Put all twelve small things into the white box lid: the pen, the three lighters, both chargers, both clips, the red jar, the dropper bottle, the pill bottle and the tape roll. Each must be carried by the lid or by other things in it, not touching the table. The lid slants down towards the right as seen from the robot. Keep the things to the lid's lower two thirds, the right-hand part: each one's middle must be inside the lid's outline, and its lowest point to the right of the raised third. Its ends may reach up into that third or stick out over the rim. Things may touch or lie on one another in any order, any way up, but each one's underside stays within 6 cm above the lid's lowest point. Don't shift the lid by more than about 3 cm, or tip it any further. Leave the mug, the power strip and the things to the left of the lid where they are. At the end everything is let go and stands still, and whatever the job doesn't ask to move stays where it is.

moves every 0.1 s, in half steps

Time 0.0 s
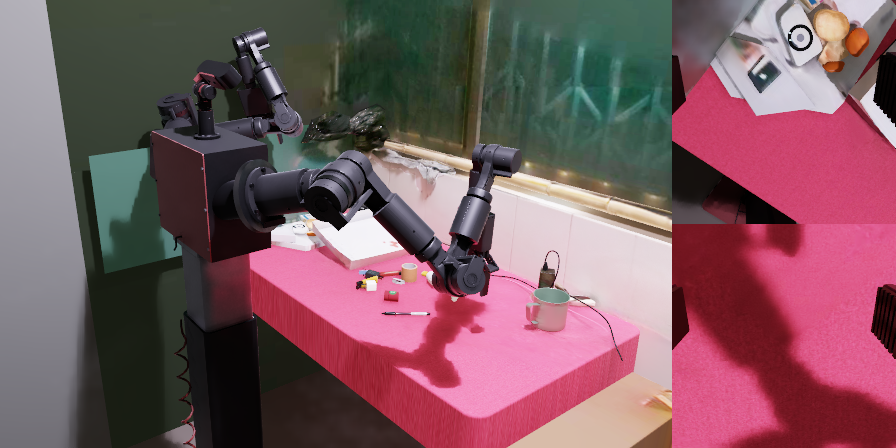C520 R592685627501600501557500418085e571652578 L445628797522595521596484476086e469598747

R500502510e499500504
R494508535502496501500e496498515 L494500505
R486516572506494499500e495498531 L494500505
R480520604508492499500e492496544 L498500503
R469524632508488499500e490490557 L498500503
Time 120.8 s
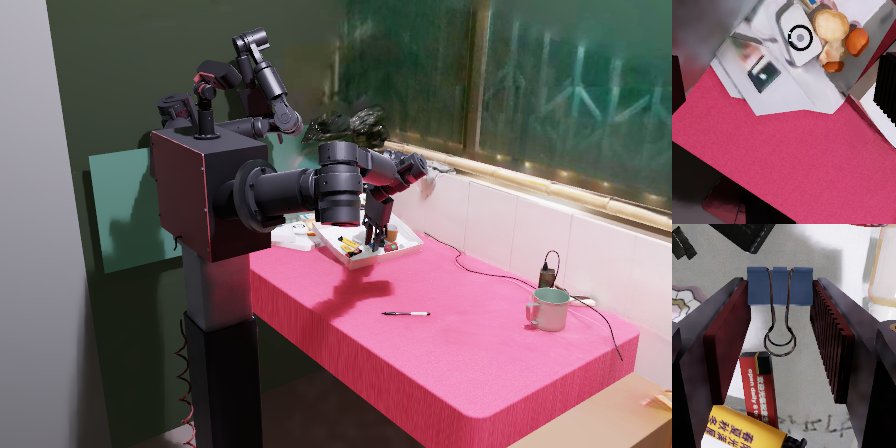C520 R533706757491593535561533428031e536616645 L445628797522595521596484476086e469598747

R499512502
R499512502
R497508500499500502514
R499502502499500502512e491492506
R499500502500502500510
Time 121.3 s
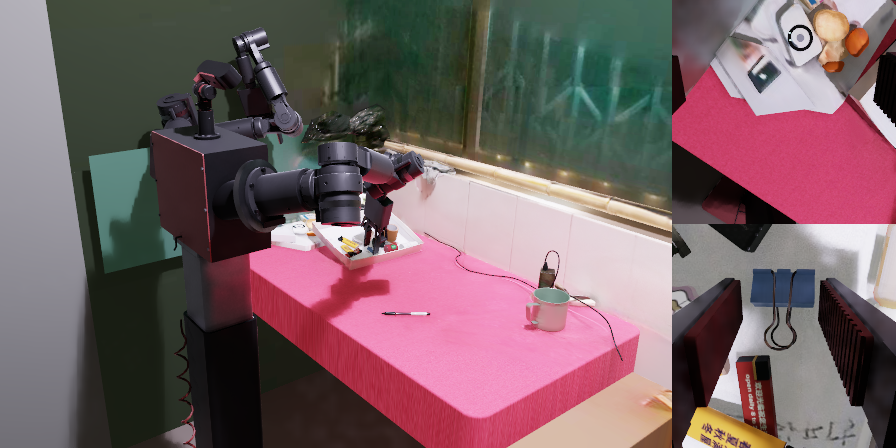C520 R533707758491593535561533428040e534614646 L445628797522595521596484476086e469598747

hold
hold
hold
hold
R501488496
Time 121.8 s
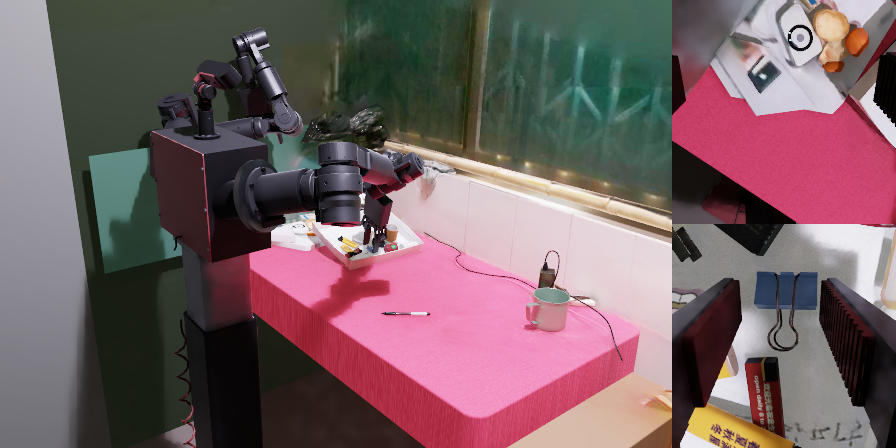C520 R532706758491593536560533428040e534615646 L445628797522595521596484476086e469598747

R502478491
R504474491
R506474489500498500495
R504474491500498500495
R504474491500500500495
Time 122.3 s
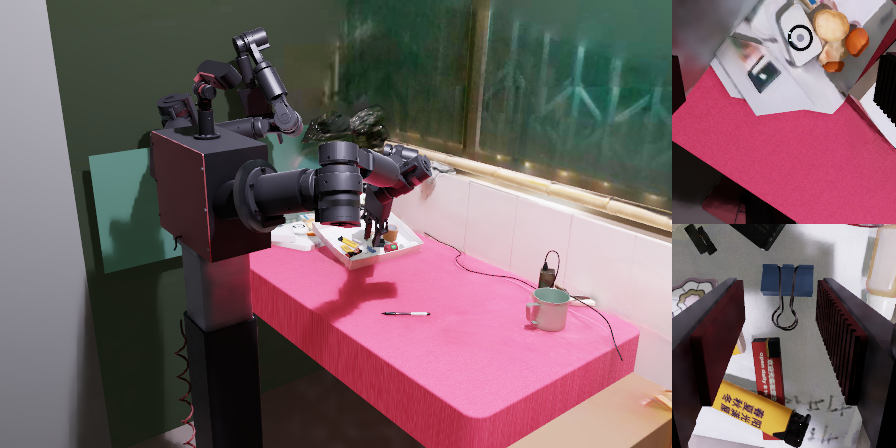C520 R533700756491593536561534428037e539617643 L445628797522595521596484476086e469598747

R502484494500500500492
R501496498500500500492
R500500500500500500492
hold
hold
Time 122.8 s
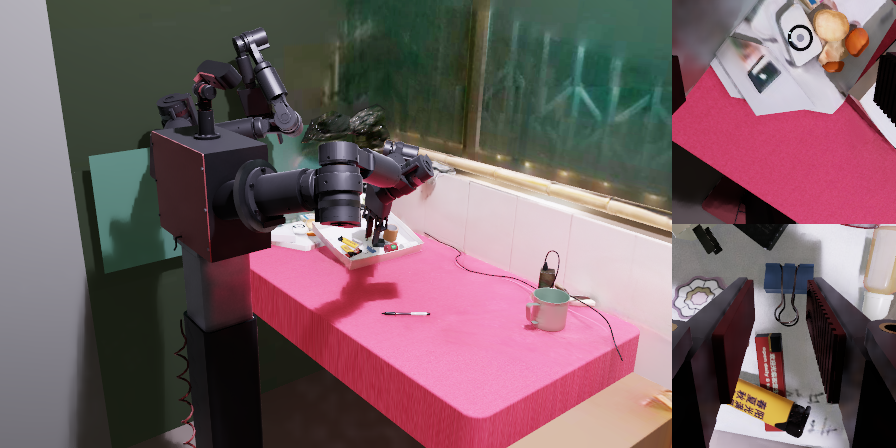C520 R533698756491593536561534428027e541617642 L445628797522595521596484476086e469598747

hold
R502500497500502500500e504504498
R510500490499506502500e512510491
R520498480498510506500e525516483
R528498469498516509500e539524471
R538498456497520510500e549532461
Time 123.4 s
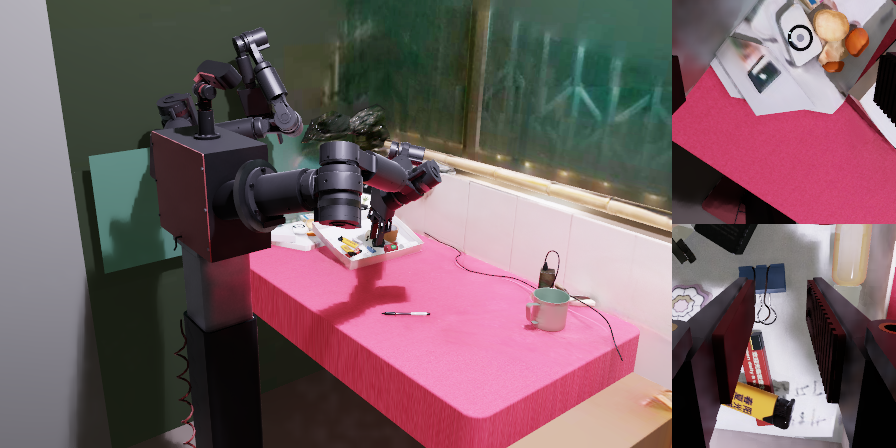C520 R537697750490593535552535422026e546621638 L445628797522595521596484476086e469598747

R543500442496522509500e553536452
R546502427494524511500e559540441
R546506407493524510500e563542429
R544512391488524509500e563540422
R539514377488524506500e560536415
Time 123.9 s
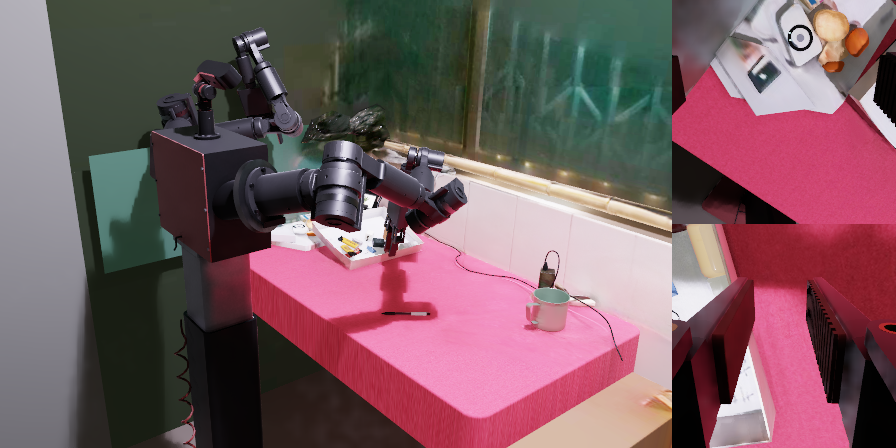C520 R548699728489594531528533410026e561631621 L445628797522595521596484476086e469598747

R534518363485524504500e558532409
R528522349482522501500e554528403
R520522343481520498500e549522404
R512524340481516496500e542516404
R508522339481514496500e536510407
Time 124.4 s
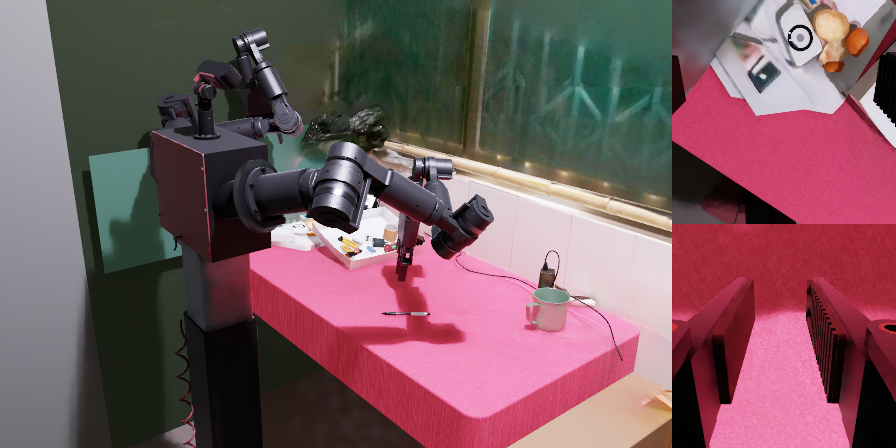C520 R553704688494598517509517402026e574637598 L445628797522595521596484476086e469598747

R504520344479514494500e532504414
R501518354480512493500e526498425
R498514372483508492500e521496436
R500510393485506494500e514494448
R500506420489504494500e510494463
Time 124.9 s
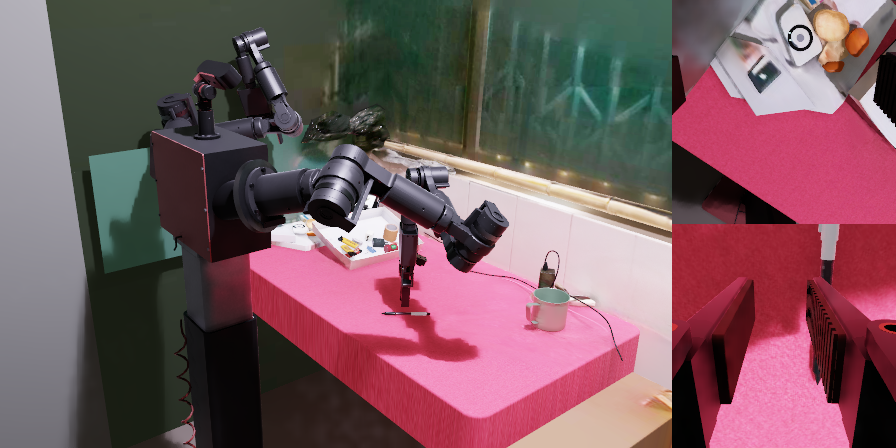C520 R553707656500600502499502400026e579637581 L445628797522595521596484476086e469598747

R500504453495502496500e507496478
R500502483e502498491
R501500496
hold
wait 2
R500512500
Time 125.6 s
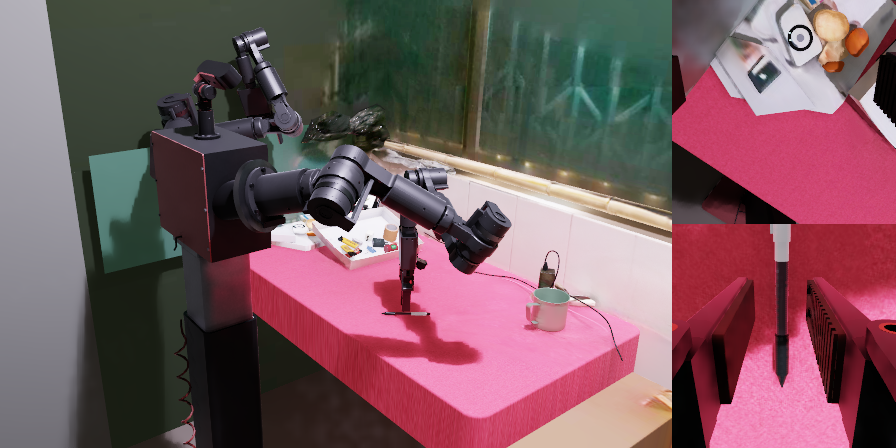C520 R553708651501600500499500400026e580636578 L445628797522595521596484476086e469598747

R501520498
R502522497
R501520498499502502500
R501518498
R500516500e504492498
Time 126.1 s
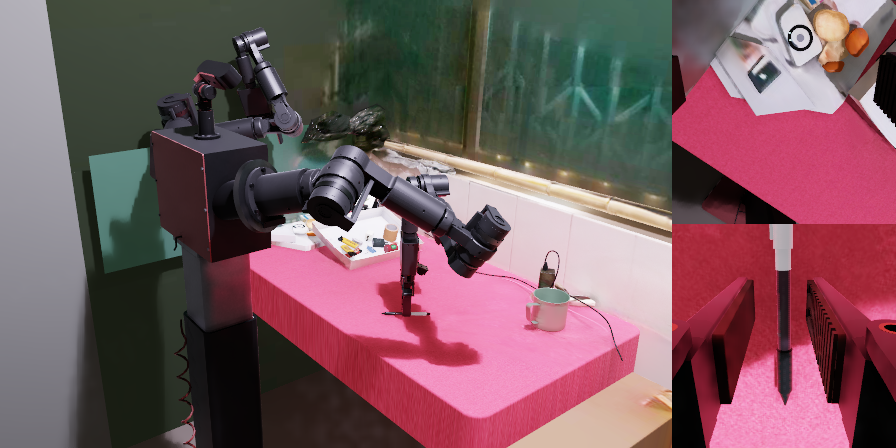C520 R553713651500600500497500400026e580638577 L445628797522595521596484476086e469598747

R500510500e506488499
R501506498
R500502500498500499495
R500502500500500500495
R502500501501500498492
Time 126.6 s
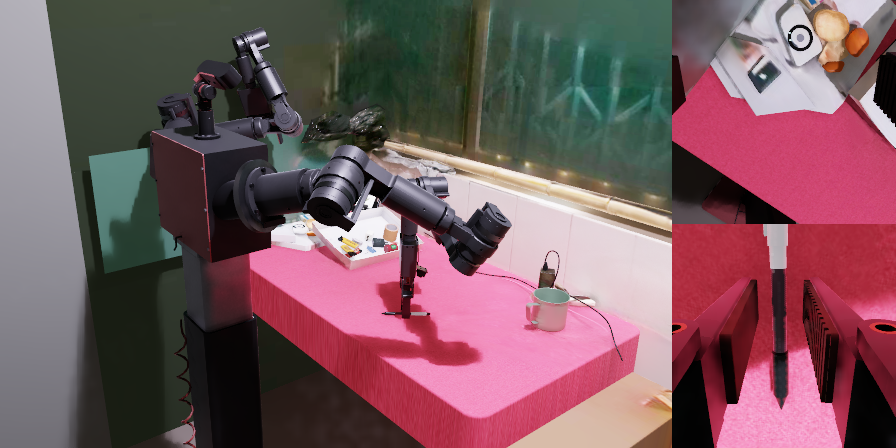C520 R553713651500600500497500400023e580637577 L445628797522595521596484476086e469598747

R500500503501500498492
R502500501500500500492
R500500503500500500492
R501500506503500500493
R501502506503500500494
